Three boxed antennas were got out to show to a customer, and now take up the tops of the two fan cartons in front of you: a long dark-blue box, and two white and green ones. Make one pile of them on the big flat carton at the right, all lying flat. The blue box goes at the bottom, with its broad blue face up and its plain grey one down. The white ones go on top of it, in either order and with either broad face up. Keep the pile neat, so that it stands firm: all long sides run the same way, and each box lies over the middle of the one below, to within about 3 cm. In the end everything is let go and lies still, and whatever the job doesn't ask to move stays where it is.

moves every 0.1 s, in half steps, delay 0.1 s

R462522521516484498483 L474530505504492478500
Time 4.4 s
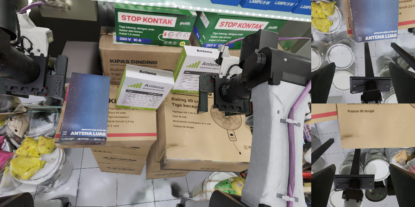C554 R558603321501591542600500498087 L442599322499588547600501501087

R427542542531468493483 L448558509510484455500
R401562545536458494473 L439586513514482440500
R400566537536458496483 L456590519520488432500
R406574535533458499474 L467588528525494428500
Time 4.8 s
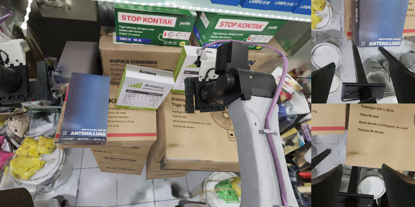C554 R547612330494582557599497515058 L429612323509587549597481515087

R406580533530456498483 L464588535527494428500
R401580532529454500474 L456592542527494426500
R395578532528452502483 L452590543527492428500
R392574531528452504477 L446580545530490429500
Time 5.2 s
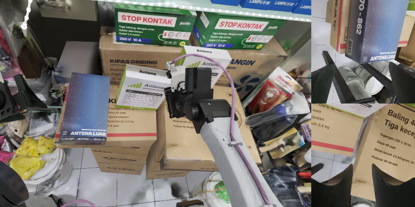C554 R531627338481570569593491535026 L418631328532575558582448522087

R390576531526452505486 L442576546530488429500
R388586530522452504486 L437572547529486427500
R387596528520450503495 L431566549529484427500
R385594527520450505500 L435548556532482430500
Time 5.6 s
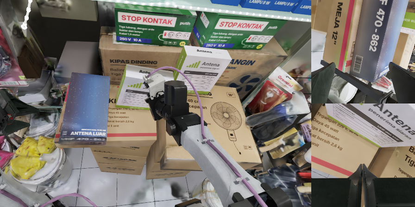C554 R514640347462555575583485553000 L407652333550555567554420526087

R384590525520450505500 L442532558535478432500
R384592523521448507500 L465498543530484452500
R384592525521448507500 L481472526520490467500
R396592522518450505500 L485456519516494485500
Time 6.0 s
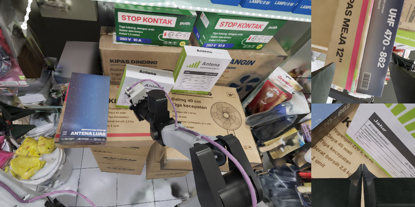C554 R497654355443541571570478568000 L400664338556533576526406522087

R402584520519452507500 L482460516515496494500
R428538517514466506500 L485468513513496494500
R451498512512478505500 L484470511512498497500
R467470509512486505500 L484472511512498497500
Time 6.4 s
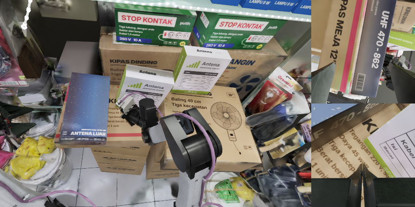C554 R487671356430538561557477579000 L400662339557529577522405520087

R473466514512490507500 L484474511510498499500
R476470511510490505500 L484478509510498499500
R476472511510492505500 L486478508510498499500
R478474510509492504500 L486478508510498499500
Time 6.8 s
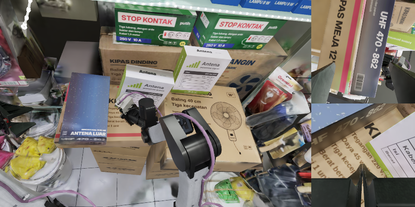C554 R486670357429536560555476580000 L400661339557529577521404520087

R481474512509494504500 L486478508510498499500
R481474512509494504500 L486478508510498499500
R481476512507494504500 L486478508510498499500
R481476512507494504500 L486478508510498499500
R481474512507494504500 L486480508508498500500
R481474512507494504500 L491488505
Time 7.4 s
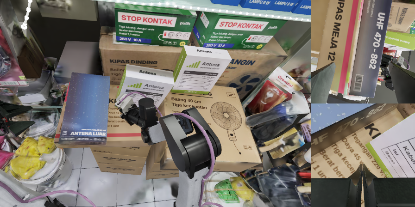C554 R485670357429536560555476580000 L399660340556527578521404518087

R480476510509494504500 L495490504
R480476510507494504500 L494492502
R480476510507494504500 L494492502
R480476510507494504500 L494492502
R480476510507494504500 L492492502
R480476510507494504500 L492492502
R480476510509494504500 L493492504
R482480509507494504500 L495494504
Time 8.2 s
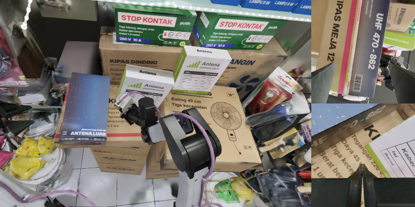C554 R485669357428535560555475580000 L399660340556526578521404517087

R489488505505496503500 L494492502
R493492504 L496494501
R493494504 L494494502
R493494504 L494494502
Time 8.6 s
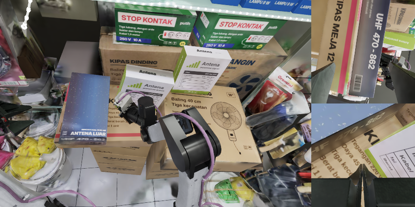C554 R484668358427533560554474580000 L399659340556526578521404517087

R475504513 L494494502
R459518522 L495494504
R445526526 L495494504
R448532528 L496494501
R453518526 L496494501
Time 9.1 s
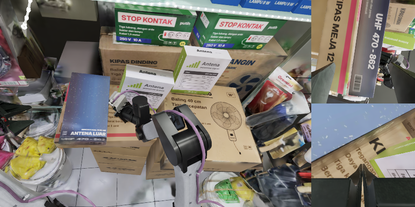C554 R477671360425533557551474582000 L399659340556526578521404517087

R459506524501504502500 L496494501
R460492512501500504500 L494494502
R459488501499496504500 L496496501
R455490494497496505500 L495496504
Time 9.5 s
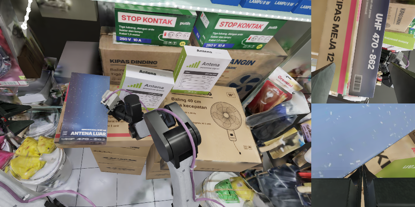C554 R470672362424532557550472582000 L399659340556526578521404517087

R439484490500492506500 L496496501
R424482489500492506500 L496496501
R413482486498492507500 L496496501
R410482482498492507500 L497496503
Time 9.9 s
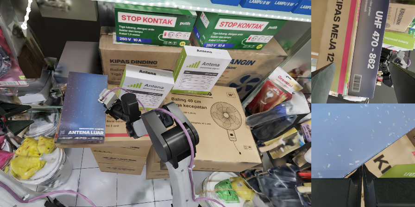C554 R468671363425531558551472581000 L398659340556526578521404517087

R412482482498490507500 L496496501
R423484478498490507500 L498496501
R427486477498490507500 L496496501
R430488474498488507500 L496496501
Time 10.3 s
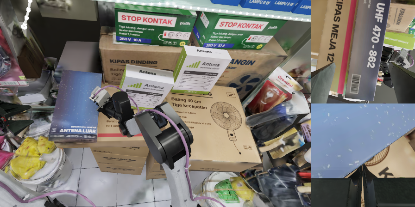C554 R460670364426532559552472581000 L398659340556526579521404517087

R431488476498488507500 L496496501
R433488476498486507500 L496496501
R437488474498486507500 L496496501
R436488473498486507500 L496496501
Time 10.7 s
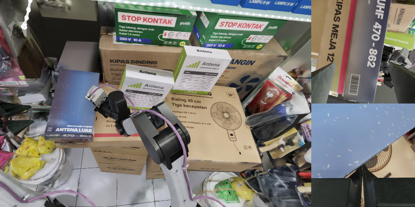C554 R458670365426531560553472580000 L398659340556526579521404517087

R433488471498486507500 L497498503
R435488471498486507500 L499498502
R440490471500486506500
R446490470498486507500
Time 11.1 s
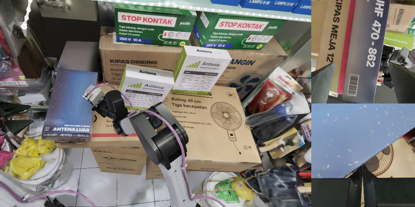C554 R455669365426531560553472580000 L398659340556525579521404516087

R446490472498486507500
R446490472500484506500
R446490470500484506500
R448490469497484505500
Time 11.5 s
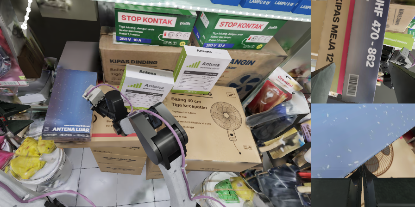C554 R455669365427531560554472580000 L398659340556525579521404516087

R448490469497484505500
R448490469500484506500
R448490471500484506500
R450490471500484506500
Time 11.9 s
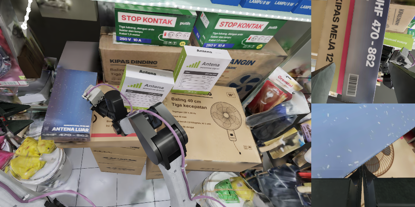C554 R455669365427532560553472580000 L398659340556525579520404516087

R450490471500484506500
R441490469500486506500
R431488470500484506500
R424486468500484506500
R419488465498484507500
R429490464497484505500
